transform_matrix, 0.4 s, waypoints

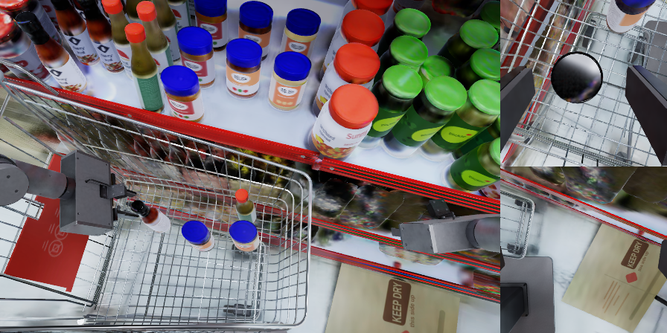R 372 -419 -58, 29 0 -96, -1 -100 0, 80. L 527 155 -165, 4 -50 -87, -100 -9 1, 46. Camera 255 -39 562, 42 -11 -90, -13 -99 6
right matrix: 0.957 -0.008 0.289 0.372 -0.007 -1.000 -0.005 -0.419 0.289 0.002 -0.957 -0.058; gripper: 0.080
left matrix: 0.080 -0.996 0.039 0.527 -0.863 -0.089 -0.498 0.155 0.499 0.007 -0.866 -0.165; gripper: 0.046

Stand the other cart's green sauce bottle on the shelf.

right matrix: 0.958 -0.007 0.287 0.372 -0.006 -1.000 -0.005 -0.418 0.287 0.003 -0.958 -0.059
left matrix: 0.082 -0.996 0.039 0.527 -0.863 -0.091 -0.498 0.168 0.499 0.007 -0.866 -0.144; gripper: 0.053
